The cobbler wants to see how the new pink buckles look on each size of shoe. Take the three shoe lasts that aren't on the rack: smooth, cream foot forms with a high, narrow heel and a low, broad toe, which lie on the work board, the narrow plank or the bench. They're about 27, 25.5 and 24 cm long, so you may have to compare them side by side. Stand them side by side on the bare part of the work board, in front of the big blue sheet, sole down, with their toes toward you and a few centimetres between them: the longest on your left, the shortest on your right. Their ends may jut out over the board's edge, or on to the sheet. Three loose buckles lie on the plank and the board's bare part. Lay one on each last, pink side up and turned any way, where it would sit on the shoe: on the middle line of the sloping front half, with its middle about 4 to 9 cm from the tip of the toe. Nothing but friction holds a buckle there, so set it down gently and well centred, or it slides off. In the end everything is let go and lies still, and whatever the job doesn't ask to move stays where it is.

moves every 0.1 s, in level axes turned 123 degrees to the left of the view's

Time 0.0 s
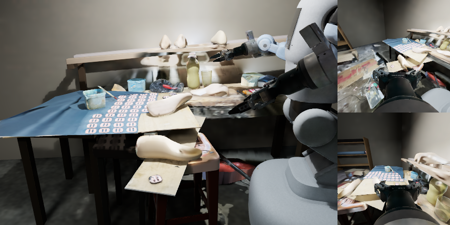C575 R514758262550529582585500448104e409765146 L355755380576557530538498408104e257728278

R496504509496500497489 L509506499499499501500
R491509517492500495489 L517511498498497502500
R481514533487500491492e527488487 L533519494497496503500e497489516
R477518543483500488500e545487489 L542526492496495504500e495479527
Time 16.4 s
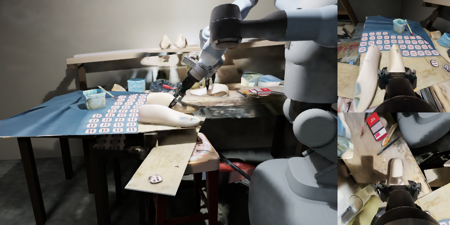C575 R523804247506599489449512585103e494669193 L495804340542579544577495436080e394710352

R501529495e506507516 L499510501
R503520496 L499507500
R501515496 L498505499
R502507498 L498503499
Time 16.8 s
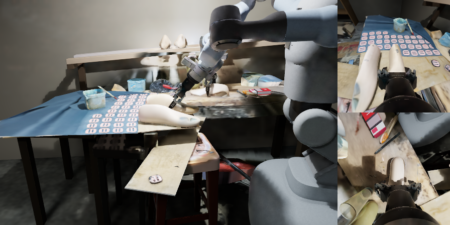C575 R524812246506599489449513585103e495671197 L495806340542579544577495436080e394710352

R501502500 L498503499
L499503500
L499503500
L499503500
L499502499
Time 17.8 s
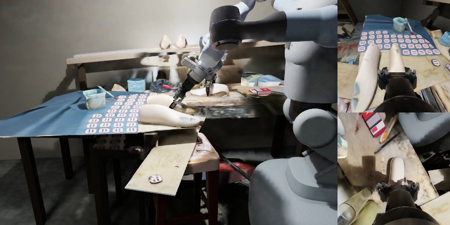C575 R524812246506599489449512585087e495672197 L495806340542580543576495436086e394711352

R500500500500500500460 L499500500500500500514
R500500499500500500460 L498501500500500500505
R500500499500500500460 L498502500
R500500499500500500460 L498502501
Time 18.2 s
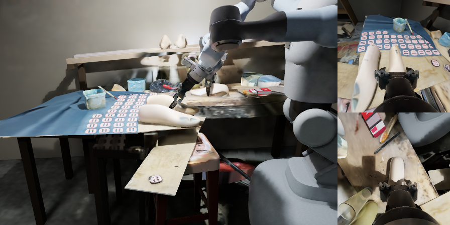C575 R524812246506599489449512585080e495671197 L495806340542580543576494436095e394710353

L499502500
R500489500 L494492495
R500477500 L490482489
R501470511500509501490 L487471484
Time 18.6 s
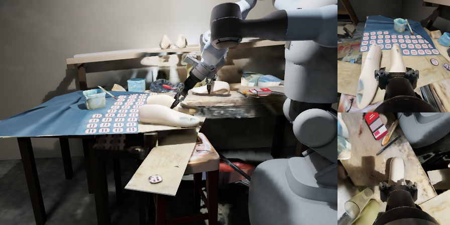C575 R523807245504599488451513586080e494669196 L491802338542580544577495436095e392708354

R500470519500518501490e492479518 L485464480
R503479526500524500490 L476468495499501500500
R504488528500529500490 L468473511498502501500
R502494528500530501490 L457486532498501503500
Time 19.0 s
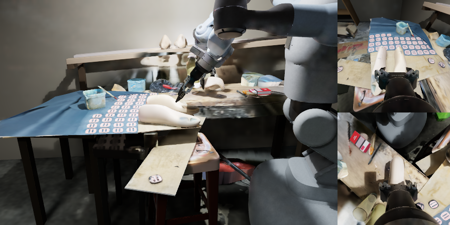C575 R521800255496599487486512598080e493664206 L480791339541581542576495435095e382701360

R502495530500531501490 L454495539498502503500
R502495531500531501490 L450503544498501504500
R502495531501531501490 L450506544498501504500
R502495531501531501490 L451508543497502504500
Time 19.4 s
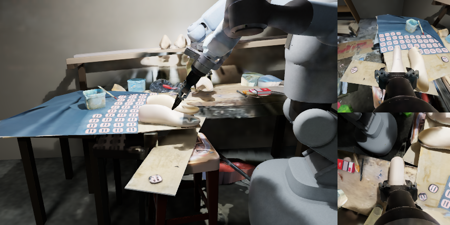C575 R520799266488599491532513594080e494666214 L460792357537585538575497433095e358697368

R501495531501531502490 L450510544497502504500
R500495532502531502490 L451512545498501503500
R501495531502531501490 L451515544498501504500
R500495531502531501490 L451518543497501504500
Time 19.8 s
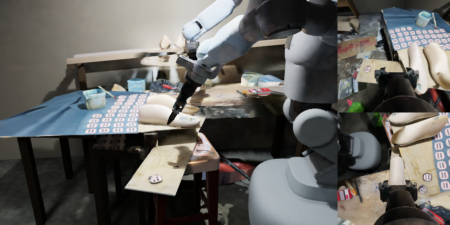C575 R520798278483599499571513569080e495669217 L441798374534588533572498431095e335697369

R499495532503531501490 L452519545498500503500
R499495532503531501490 L451521546498500504500
R498495531503531501490 L452522545497501504500
R498495531503532500490 L453520547498500503500
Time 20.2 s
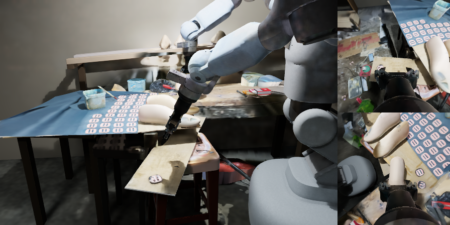C575 R520797290484598510595512529080e496671217 L422806392531591529571499429095e318698367

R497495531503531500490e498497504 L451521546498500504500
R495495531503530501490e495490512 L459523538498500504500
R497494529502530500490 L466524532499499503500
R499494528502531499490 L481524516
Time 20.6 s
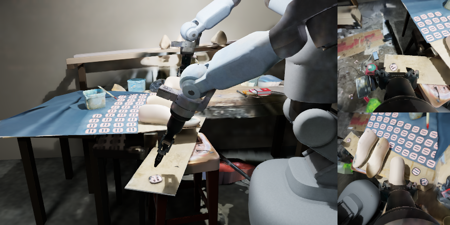C575 R518796303490597520598513483081e494668221 L408815406527592527570500429095e312700365

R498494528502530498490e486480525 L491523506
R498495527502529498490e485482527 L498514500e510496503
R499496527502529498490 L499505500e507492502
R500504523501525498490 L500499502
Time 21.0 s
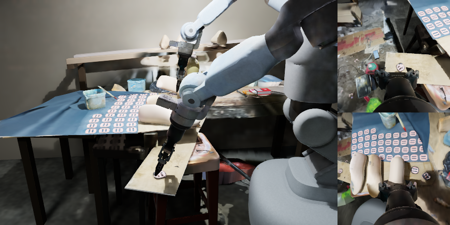C575 R518796313502597524581512443081e489663231 L406820406526593527570500429095e314699365

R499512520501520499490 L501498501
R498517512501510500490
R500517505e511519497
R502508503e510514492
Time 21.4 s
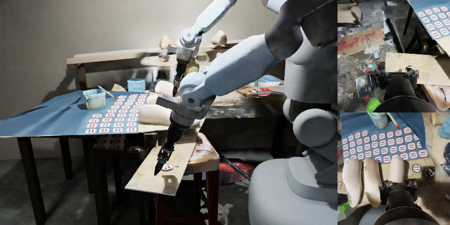C575 R517803316506597523573512433081e490668235 L406819407526593527570500429095e314699366

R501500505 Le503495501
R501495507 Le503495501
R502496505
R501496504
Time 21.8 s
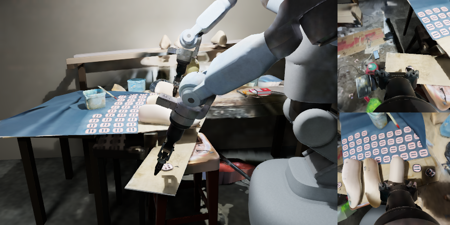C575 R517803316506597524573512433081e491669234 L406819407527593527570500429095e315698366

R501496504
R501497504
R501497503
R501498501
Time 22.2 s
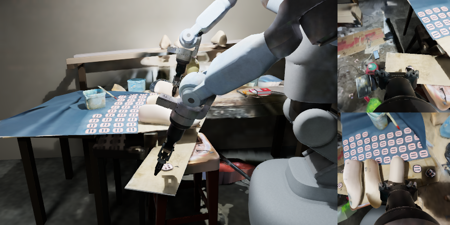C575 R517802317506597524573513433081e491669234 L406819407526593527570500429095e315698366

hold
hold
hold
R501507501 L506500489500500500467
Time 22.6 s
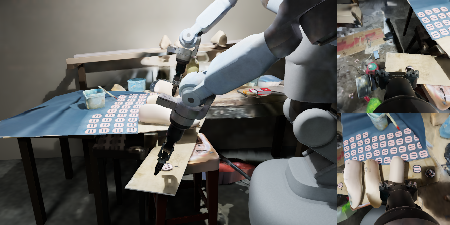C575 R517802317506597525573513433081e491669234 L406819406526593527571500429091e315698366

R501515501 L511500479500500500467
R500517500 L519501464499501500476
R500514499e509517493 L523501457499501500494
R499512499e511518490 L523511464
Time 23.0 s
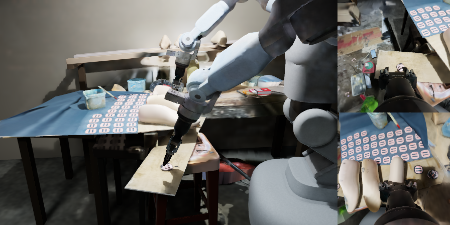C575 R518807318507597525573512433081e493673234 L414820393527593527571500429063e320698367

R498512497 L519520477
R498511497 L509525491
R498510497 L504523501
R499507498e506511493 L501516504
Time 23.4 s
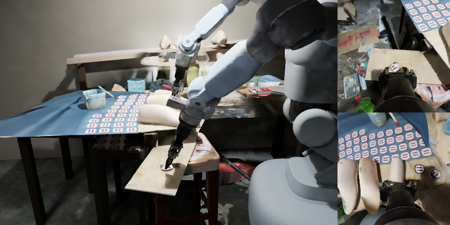C575 R518810318507597525573513433080e494677233 L419828389527593526570500429063e328701369

R499504498e506511491 L499511502
R499503497 L499505501
R499503498 L499503501
R499502498
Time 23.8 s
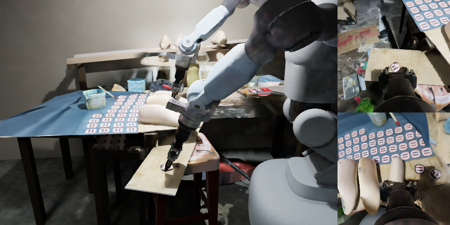C575 R518811318506597525573513433080e496679231 L419830390527593526570500429063e329702369

R499502498
R499502498
R499502498
R499501498
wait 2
R500501499500500500514 L500500500500500500473
R500501499500500500512 L500500500500500500473
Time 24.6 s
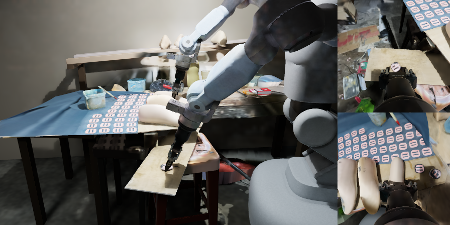C575 R518811318506597525573513433085e496679231 L418830390527593526570500429053e329703369

R500501499500500500510 L500499500500500500480
L500499500500500500486
L500500500500500500487
L500500500500500500487
hold
R499490498 L500488500
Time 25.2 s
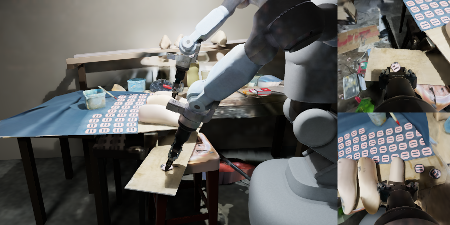C575 R518810317506597525573513433091e496679230 L418830390526593526570500429050e328702369

R498480495 L500476500
R499468493 L510464492502499498490
R499464490 L518460481503498497490
R514469482501505495500e500485469 L529464464504499496490
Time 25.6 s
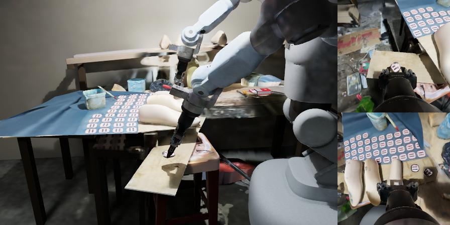C575 R519798314508596525572512432091e495672223 L422817385527591530572501431050e327698369

R528476474501508492500e502490464 L535469457505499496490
R537490468502511490500 L537472449504499496490
R546498468504513488500 L537472450505499495490
R547505463503513488500 L537473450505499495490
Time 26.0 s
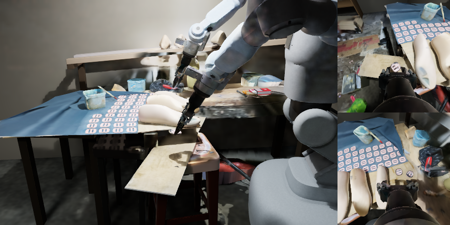C575 R537794301528592526561504421091e496672210 L436805368531587538575502434050e340696369

R547504465503512488500 L536474449505499496490
R537508473503510490500e506518476 L536474450505499497490
R530514478503508493500e507522480 L536474450505499497490
R512519490502504497500 L533480456505499496490
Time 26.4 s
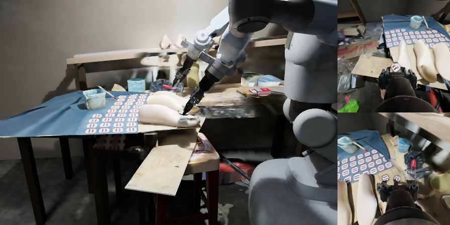C575 R551798290543587525550500413091e498677202 L451794349534582546577504436050e362695367

R503517497 L529486461504499497490
R499509501 L517501478
R500503501 L509512492e523492490
R501499502e501505496 L501512501e513490493
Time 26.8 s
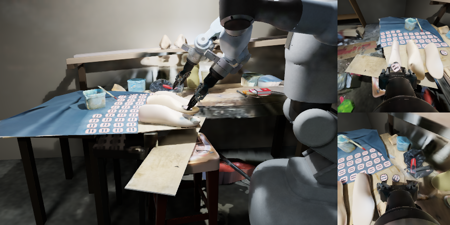C575 R551802290544586525550500413091e499679203 L457795340536580548577503437050e375694363

Re501505496 L500503504
L500500503
hold
hold
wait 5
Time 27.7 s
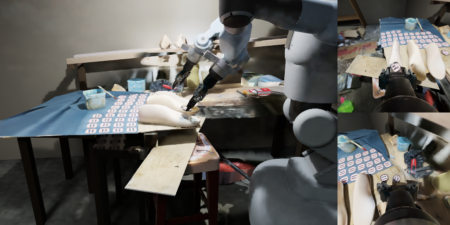C575 R552802290544586525550500413091e499681203 L457795341535580549578504437050e376693362

R505511502500500500472 L500505501
R509521504500500500472 L500510502500501499490
R509524504500500500480 L500513502
R509521505500500500494 L498513502e506496497
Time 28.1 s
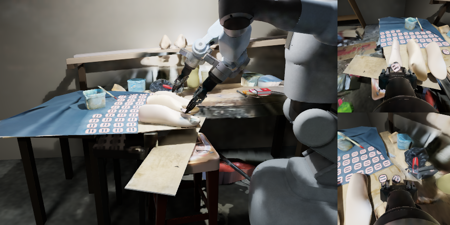C575 R554809291543587525550500413064e500684206 L457799341537580548577503436050e377694362

R506514504 L499509501e507493496
R503509502 L500504502
R501503501e501507497 L500503501
Re501505496
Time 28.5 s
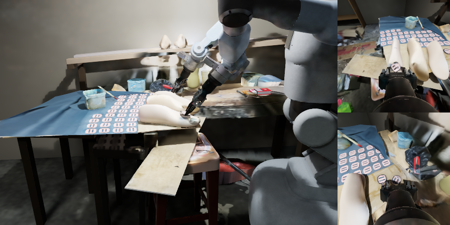C575 R556812292544586525550500413063e501687208 L457800342537579549577503436050e378693361

hold
hold
hold
hold
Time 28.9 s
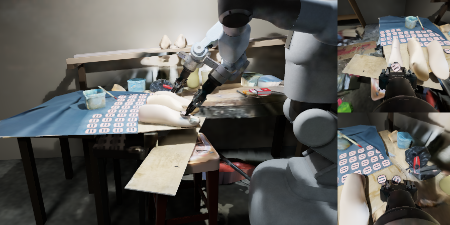C575 R556812292544586525550500413063e501688208 L457801342536580548577503436050e378693361

hold
hold
R499501501500500500473 L500500500500500500514
R499501501500500500473 L500500500500500500514
R500500500500500500481 L500500500500500500511
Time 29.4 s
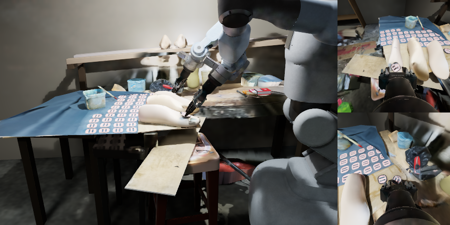C575 R555812292544586525550500413044e501688208 L457801342536580548577503436061e378693361

R500501499500500500492
R500501499500500500492
R500501499500500500492
hold
R500489499 L498489498
R500477499 L497479496
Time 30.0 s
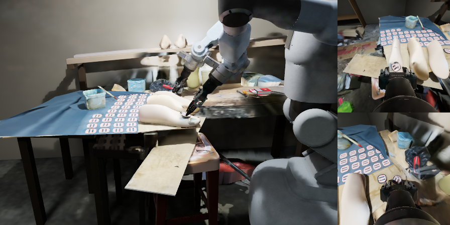C575 R555810292543587525550500413044e501686207 L456799341536580548577504437062e376691362

R488466507501498498490 L488466499499503500500
R474463513502496497490 L478461504499506500500
R455471520503494496490 L465461514499510499500
R446479523504493494490 L456464518498514500500
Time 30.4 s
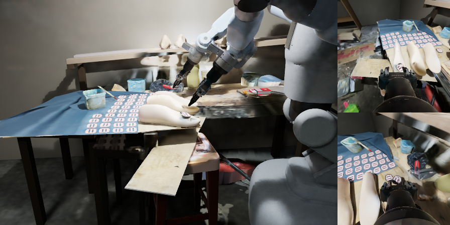C575 R544798296547583529554499416044e499680203 L446785345541581542569503428062e356683365

R437484525504491495490 L448467523498513501500
R436484525504490495490 L450467522498513499500
R437485526505491494490 L457472520498511499500
R436488525505491495490 L464476517499509499500
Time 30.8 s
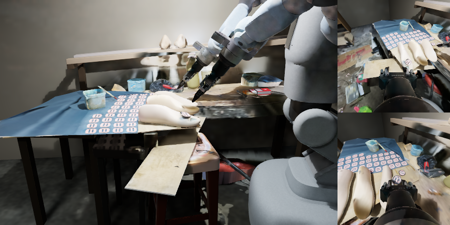C575 R520792306551576540563499422044e498677208 L427774353548582531554501416062e315681362

R435493524504491495490 L476481512500506499500
R437495523504491495490 L483487508499504499500
R435497524505491495490 L493492504
R436498523505491495490 L498496503
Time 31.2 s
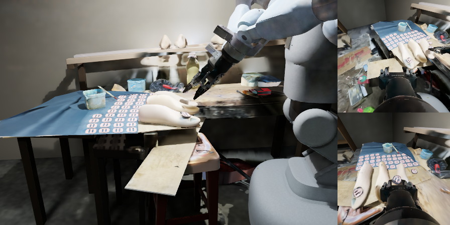C575 R496789315552569551571498430044e497678222 L421770356550582528549500413062e299687357

R442502521504491496490
R451505518504493497490e495518539
R473511512502496498490e500524522
R489518506
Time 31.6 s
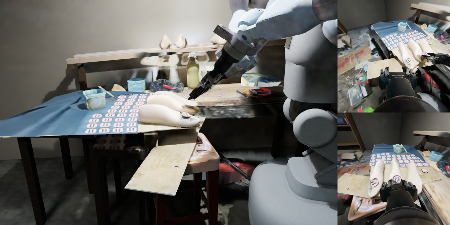C575 R480793321550565557577498436044e496684236 L421769356550582528549500413062e299687357

R500511503 Le502494500
R500502502 Le502494500
R501498502
R501498502
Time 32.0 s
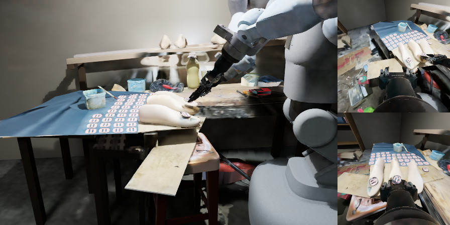C575 R480795321550565557577497436044e496686237 L421769356550582528549500413062e299686357

R501498502
R501498502
R500498502
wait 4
R502507501501500501490
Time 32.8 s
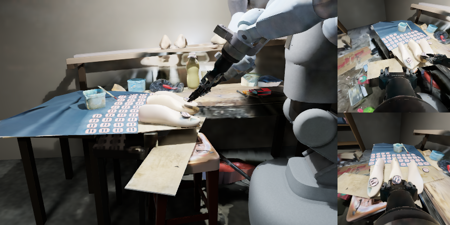C575 R480795322550564558577498436044e496687237 L421769356550582528549500413062e299685357

R504514503502499501490
R504516500
R503513498e506520492
R501507499e505516491
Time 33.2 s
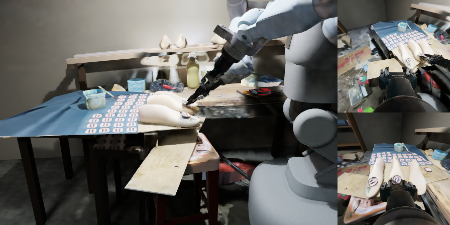C575 R481799323549564559577499437044e497691236 L421769356550582528549500413062e299685357

R501504497
R499501500
hold
hold
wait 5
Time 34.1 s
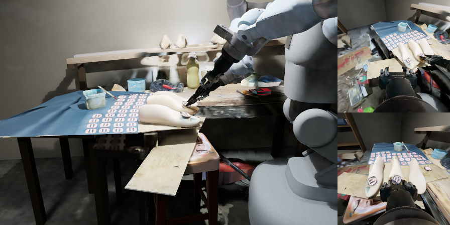C575 R481800323549564559577499436044e498693235 L421769356550582528549500413062e299685357

R500500500500500500520
R500500500500500500520
R500500500500500500516
R500500500500500500505
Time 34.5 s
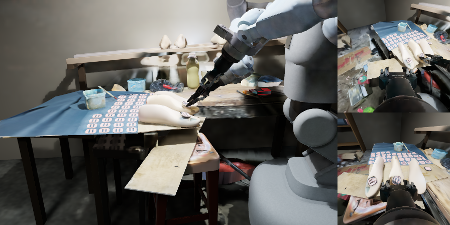C575 R481800323549564559577499436062e498693235 L421769356550582528549500413062e299685357

hold
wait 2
R498489497
R496479494
R511474491498501503500
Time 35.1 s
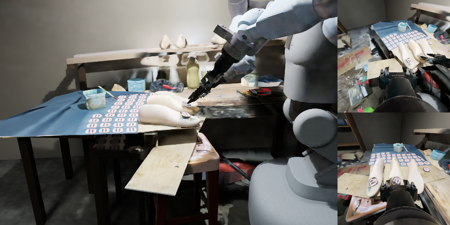C575 R481795321549566558577499436063e498689231 L421769356550582528549500413062e299685357

R528476487495501505500e507479448
R550482488494502507500e506482440
R560491489493503508500
R570494490493504507500
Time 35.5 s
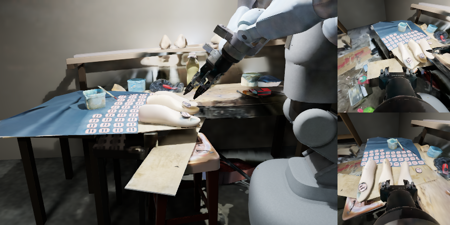C575 R499791315541577549576501435063e500683211 L421769356550582528549500413062e299685357

R570496490492504507500
R571498488491505508500
R572499489492505507500
R572503488492505507500
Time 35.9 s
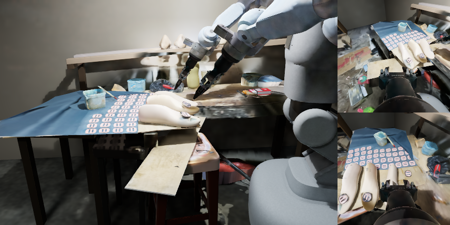C575 R525792311532587537574501432063e499680205 L421769356550582528549500413062e299685357

R570507487492505507500
R558513490493504505500
R547519492495503503500e500502526
R525521495497502502500e499500522
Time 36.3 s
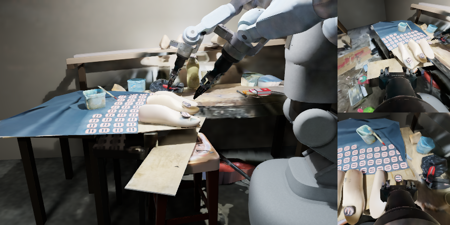C575 R544798308526592528571501430063e499681212 L421769356550582528549500413062e299685357

R512519495
R503511498
R501504499
hold
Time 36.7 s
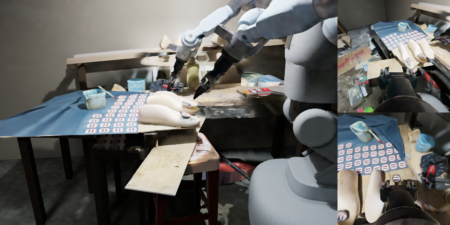C575 R545802307526593527570500429063e500683215 L421769356550582528549500413062e299685357

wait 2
R503510502
R506521503
R505525502
R506522503e499507517
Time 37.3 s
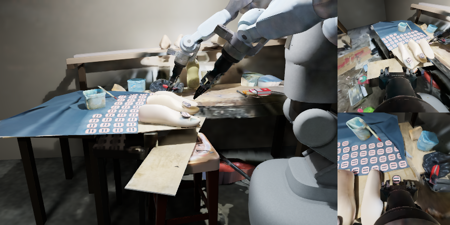C575 R547809308526593527571501429063e500686218 L421769356550582528549500413062e299685357

R504515502e498501515
R503510499
R502505498
R500502499
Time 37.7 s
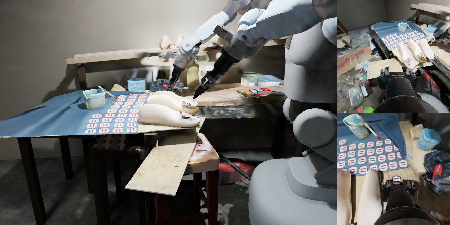C575 R548812309526593527571500429063e500687222 L421769356550582528549500413062e299685357

hold
hold
R500501499500500500473
R500501499500500500473
